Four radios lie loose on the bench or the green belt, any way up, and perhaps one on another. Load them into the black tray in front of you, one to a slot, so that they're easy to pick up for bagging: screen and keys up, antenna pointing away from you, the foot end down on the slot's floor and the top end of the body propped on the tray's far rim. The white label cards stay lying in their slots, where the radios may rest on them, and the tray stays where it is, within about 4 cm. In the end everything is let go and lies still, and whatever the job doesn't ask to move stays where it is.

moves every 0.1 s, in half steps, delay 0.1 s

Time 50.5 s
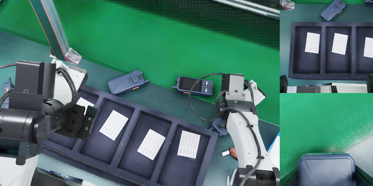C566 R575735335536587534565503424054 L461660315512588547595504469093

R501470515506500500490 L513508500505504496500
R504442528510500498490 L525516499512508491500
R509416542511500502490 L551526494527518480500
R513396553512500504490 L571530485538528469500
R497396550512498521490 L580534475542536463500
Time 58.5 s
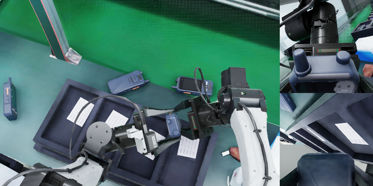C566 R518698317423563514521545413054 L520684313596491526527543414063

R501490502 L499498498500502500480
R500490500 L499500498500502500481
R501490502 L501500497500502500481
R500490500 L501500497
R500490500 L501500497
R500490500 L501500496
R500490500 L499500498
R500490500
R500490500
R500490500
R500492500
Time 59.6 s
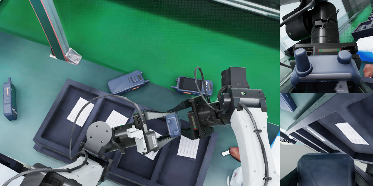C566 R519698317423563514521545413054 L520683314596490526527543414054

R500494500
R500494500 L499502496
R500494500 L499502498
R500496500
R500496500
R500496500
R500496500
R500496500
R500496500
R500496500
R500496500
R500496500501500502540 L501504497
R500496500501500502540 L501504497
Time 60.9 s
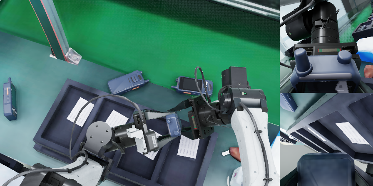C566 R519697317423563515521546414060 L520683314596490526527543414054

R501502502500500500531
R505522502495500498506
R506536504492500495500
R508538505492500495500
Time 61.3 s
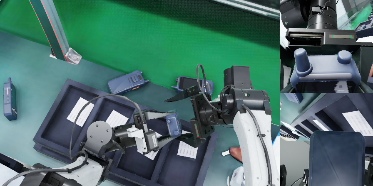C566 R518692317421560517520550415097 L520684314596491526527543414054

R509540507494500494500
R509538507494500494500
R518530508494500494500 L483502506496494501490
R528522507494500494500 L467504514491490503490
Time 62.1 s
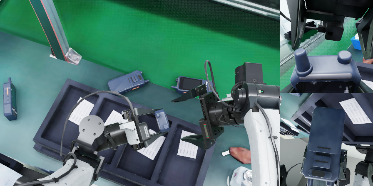C566 R523682314421560517521551417097 L512687318593503536534530411054

R564568547552462468500 L422460556481466513490
R557582556556456461500 L426452561486464514490
R557598562554456457500 L424448562487462517490
R558604566553456453500 L424448562486462520490
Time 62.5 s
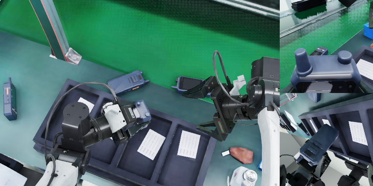C566 R530682318424561523540572443097 L499689325584523548547511413054

R558604566552456451500 L420462567481460524490
R558602566552456451500 L419474570476460528490
R556602567552456449500 L417482571472460529490
R554604567551456447500 L415492571469460532490
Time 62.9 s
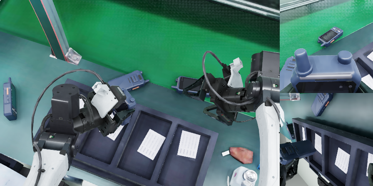C566 R535689327430565529563576481097 L488689332569547555563499422054

R551608569549456446500 L412492568466460536490
R551612569546456445500 L411488566467462538490
R548620572543456444500 L414486568469464537490
R543624572543454444500 L413492566468464539490
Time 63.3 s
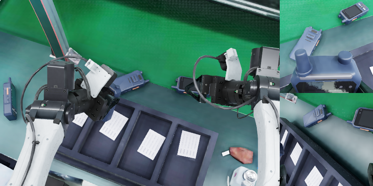C566 R541694338437568538577560521097 L477692340548573549577492436054

R539630571541452443500 L415502559464464541490
R532634571539448443500 L414510555461464540490
R528640571536446442500 L419522551459466540490
R525646570536444442500 L422534548457468541490
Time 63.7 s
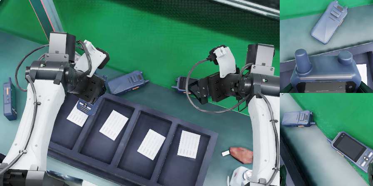C566 R545702350443570543578531554097 L467696348525592531586493450054

R521648556528448447500 L436542536464472536490
R516648543519450453500 L449544529474476533490
R515632529508464463500 L464528517485482523490
R512618517500476470500 L476512511491488516490
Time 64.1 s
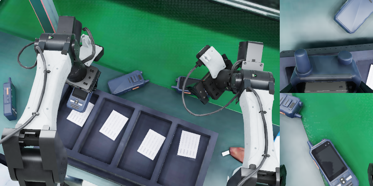C566 R546712359446573542564503577097 L459705353506599512592499461054

R516598509494488479500 L485496505497492510490
R517586506492496484500 L489490506501494508490
R515566505494500489500 L491490505502496506490
R511548502495500491500 L492490503
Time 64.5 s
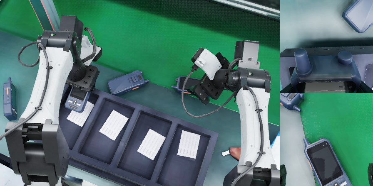C566 R546714361447574541557495582097 L457707354502600509593501464054

R511550500493502492500 L492490503
R512552498491502493500 L494490500
R512552498491504493500 L494490500
R510552498491504493500 L494490500
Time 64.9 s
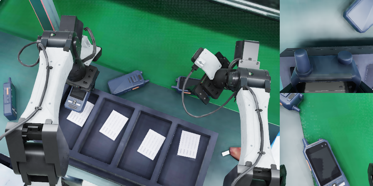C566 R546714361447574542556493583097 L457707354502600509593502464054

R512552498491504493500 L494490500
R513548500491504493500 L494490500
R511548500491502493500 L495490504
R511546500493504492500 L497492503
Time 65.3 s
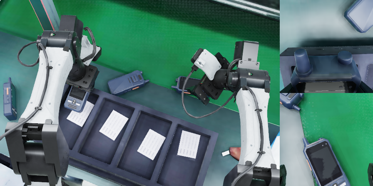C566 R546715361447574541556494583097 L457707354501600510593502464054

R512544504494504494500 L496494501
R511546502494504494500 L498494501
R513546500491504493500 L498494501
R513548500491504493500 L498494501
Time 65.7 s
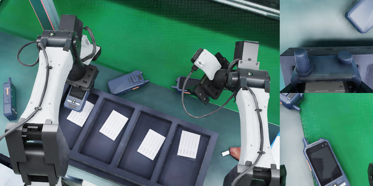C566 R546715361447574541556494583097 L457707354501600510593503464054

R513546500491504493500 L498494501
R513546500493504492500 L498494501
R513546502493504492500 L499494503
R513546500493504492500 L499496503
R513546500491504493500
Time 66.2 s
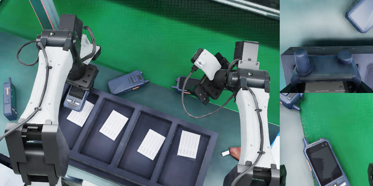C566 R546715361447574541556494583097 L456706354501599510594503465054

R513546500491504493500
R500500500500500500500
R500500500
hold
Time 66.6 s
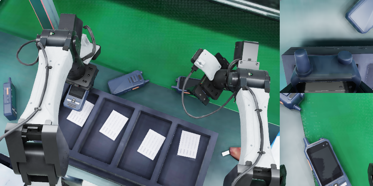C566 R546714361447574541556494583097 L456706354500599510594503465054

R504518501
R504528501495502498500
R503520501496502499500
R503512501497500499500
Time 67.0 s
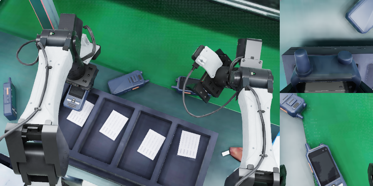C566 R545709361445572543555492583097 L456706354500599510594503465054

R503514501
R506516504
R506518506
R508518505
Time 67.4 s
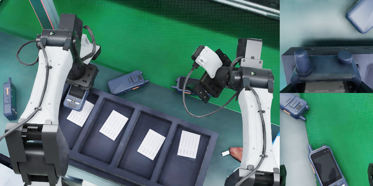C566 R544708361444571543554493584097 L456706354500599510594503465054

R508520505498504494500
R508520505498504494500
R508524505498504494500
R508532505496504495500
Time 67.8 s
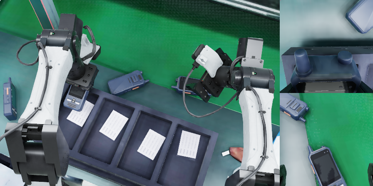C566 R544706361444570544554491584097 L456706354500599510594503465054

R508540504492504496500
R507546502490504495500
R507548502490504495500
R508546504492504495500
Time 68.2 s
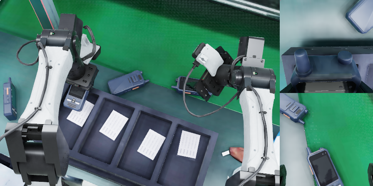C566 R544704361444570545554490583097 L456706354500599510594503465054

R510546503492504496500
R510546503492504496500
R500500500500500500500
R500500500
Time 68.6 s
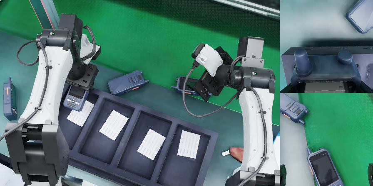C566 R544704361444569545554490584097 L456706354500599510594503465054

R503504501
R505518502
R506532504494502496500
R508536505494504496500
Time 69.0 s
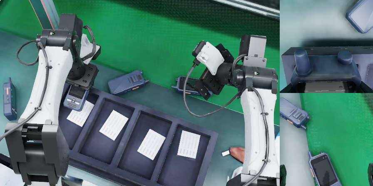C566 R543700361442567546553488584097 L456706354500599510594503465054

R508536505494504496500
R508536505494504496500
R508538505492504496500
R508540505492504496500
R508540505492504496500
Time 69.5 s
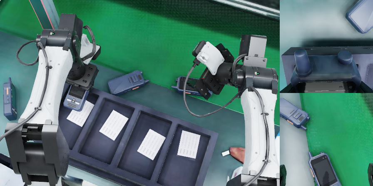C566 R543699361442567546553488584097 L456706354500599510594503465054

R508540505492504496500
R510584511487504494500 L503508501
R511626519481504494500 L505516502498500501490
R511668526475506490500 L506546500490500502490
R509706531470508488500 L509572497482500504490
R502708518472508487500 L507578491482500504490
R498684507478508487500 L505572485486500503490
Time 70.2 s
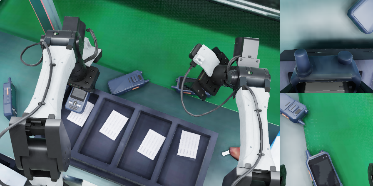C566 R542711364443569543553491585097 L457712354499600504594502465054

R500500500500500500500 L500500500500500500490
R500500500 L500500500
R505486515508500499500
R512514515505502496500 L501502504
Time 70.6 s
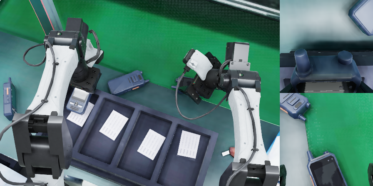C566 R539715364441569542551491585097 L457714354499600503594503465054

R513536506496504495500
R510530505497504497500
R503512501497502499500
R499504498497500499500
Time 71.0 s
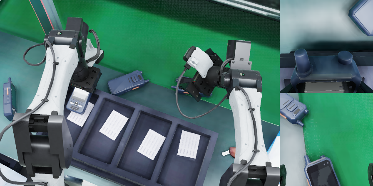C566 R539713365441568544551489585097 L457714355498600503594503465054

R501510497
R503518503
R506522506
R506524506
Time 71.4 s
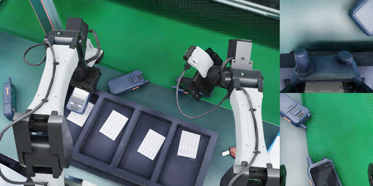C566 R538711364440567543550490586097 L457714355498600503594502465054

R506524506
R507524508
R507524508
R507524508
R508528505
R506528506
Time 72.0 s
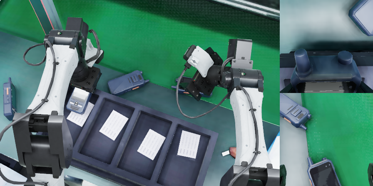C566 R538710364439567543550490586097 L457714355498600503594502465054

R508528505497504497500
R506528506
R508530505496502495500
R507530502494502496500
R508530504496502495500
R506532506497504497500 L499500498
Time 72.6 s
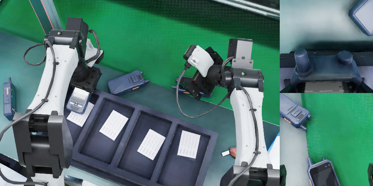C566 R538710364440567544550489586097 L457714355498600503594502465054

R508532505497504497500 L499500496
R507534502494504496500
R506538498492504496500
R506538500492504496500
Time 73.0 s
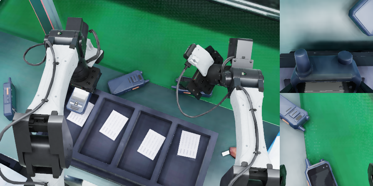C566 R538709365440566545550488586097 L457714355498600503594502465054

R506538500492504496500 L501500496
R506536500492504496500
R506536500492504496500
R506536500492504496500
R506536500492504496500
R508536499492504496500
R508536499492504496500
R506534500492502496500
R506534500492502496500
